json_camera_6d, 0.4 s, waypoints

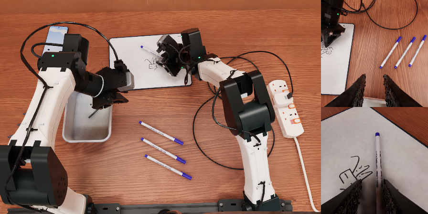R 5 -175 1016, -64 -16 75, 55 -77 31, 28. L -102 -31 787, 64 22 73, 10 93 -37, 23. Camera 905, 0 -35 -93
{"right": {"position": [0.005, -0.175, 1.016], "rotation": [-0.531, -0.615, -0.583, 0.551, -0.773, 0.313], "gripper": 0.028}, "left": {"position": [-0.102, -0.031, 0.787], "rotation": [0.761, -0.305, -0.572, 0.096, 0.925, -0.367], "gripper": 0.023}}

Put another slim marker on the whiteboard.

{"right": {"position": [-0.006, -0.130, 0.967], "rotation": [-0.533, -0.573, -0.623, 0.521, -0.802, 0.291], "gripper": 0.028}, "left": {"position": [-0.102, -0.031, 0.788], "rotation": [0.761, -0.305, -0.572, 0.095, 0.926, -0.366], "gripper": 0.024}}
